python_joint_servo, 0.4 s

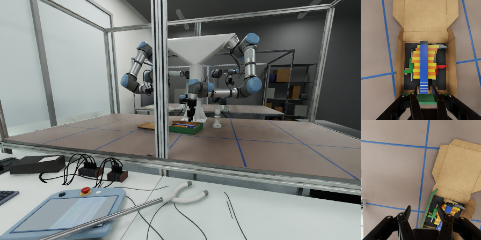R joints 49 -49 89 -89 125 -221, 583 -166 182, 3 13 -99, -99 -11 -4, 75. L joints -33 -138 -84 -93 -114 32, 467 43 93, -1 -6 -100, -99 17 0, 45. Camera 1688 256 341, -95 -23 -20, -24 97 0
right.servo_j([0.861, -0.847, 1.545, -1.545, 2.173, -3.853])
right.gripper.move(0.075)
left.servo_j([-0.578, -2.413, -1.466, -1.621, -1.995, 0.564])
left.gripper.move(0.045)

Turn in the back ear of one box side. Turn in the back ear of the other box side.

right.servo_j([0.847, -0.837, 1.489, -1.547, 2.190, -4.189])
left.servo_j([-0.578, -2.413, -1.465, -1.622, -1.995, 0.564])
